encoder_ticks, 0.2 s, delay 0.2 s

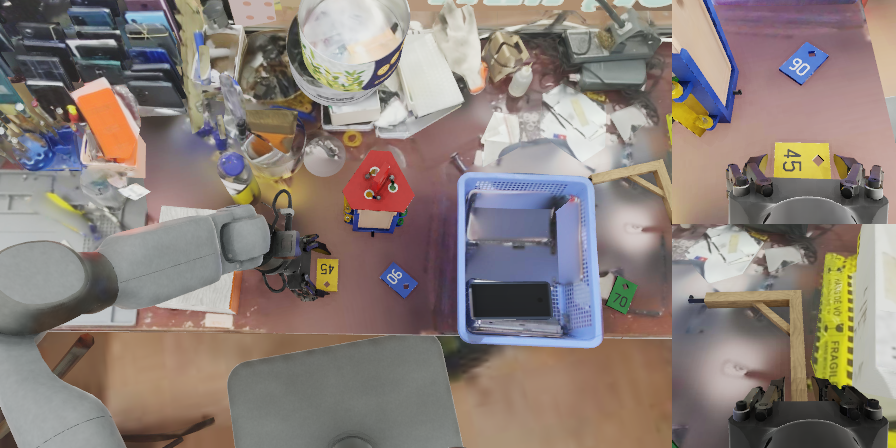R joints 13 -3 -101 68 89 3 -24, 347 -696 31, 57 3 -82, 4 -100 0, 33. L joints -24 -68 106 -84 -55 7 24, 388 -10 11, -11 -48 -87, -98 21 1, 76. Camera 177 11 1228, 24 -4 -97, -18 -98 0
2198,2012,894,2821,3061,2079,1770,33,1773,1273,3252,1093,1425,2132,2322,76

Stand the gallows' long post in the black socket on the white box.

2185,2034,875,2805,3086,2102,1771,32,1773,1273,3251,1093,1425,2132,2322,76
